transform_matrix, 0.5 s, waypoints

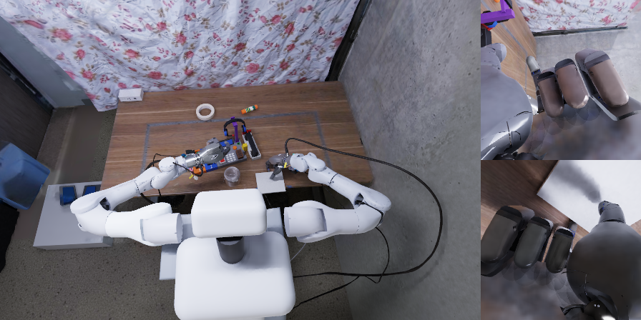R 396 -201 20, -30 19 -94, -96 -7 29, 42, tips -49 -129 238, -48 -182 242, -20 -140 138, -1 -142 133, 16 -149 128. L 472 46 236, 93 -19 -31, 0 -85 53, 29, tips -85 142 213, -84 184 217, -43 152 124, -25 150 119, -8 162 112. Camera -192 -21 1305, 47 -1 -88, -6 -100 -1
right matrix: 0.008 -0.955 -0.296 0.396 -0.980 -0.067 0.189 -0.201 -0.200 0.288 -0.936 0.020; gripper: 0.042; thumb: -0.049 -0.129 0.238; index: -0.048 -0.182 0.242; middle: -0.020 -0.140 0.138; ring: -0.001 -0.142 0.133; little: 0.016 -0.149 0.128
left matrix: 0.359 0.002 0.933 0.472 0.491 -0.851 -0.187 0.046 0.794 0.525 -0.307 0.236; gripper: 0.029; thumb: -0.085 0.142 0.213; index: -0.084 0.184 0.217; middle: -0.043 0.152 0.124; ring: -0.025 0.150 0.119; little: -0.008 0.162 0.112

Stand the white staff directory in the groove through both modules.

right matrix: 0.009 -0.955 -0.297 0.395 -0.979 -0.068 0.191 -0.200 -0.203 0.289 -0.935 0.021; gripper: 0.045; thumb: -0.048 -0.130 0.238; index: -0.048 -0.181 0.242
left matrix: 0.514 0.042 0.857 0.389 0.631 -0.694 -0.345 0.052 0.580 0.718 -0.384 0.305; gripper: 0.035; thumb: -0.086 0.141 0.213; index: -0.085 0.186 0.218; little: -0.008 0.162 0.111
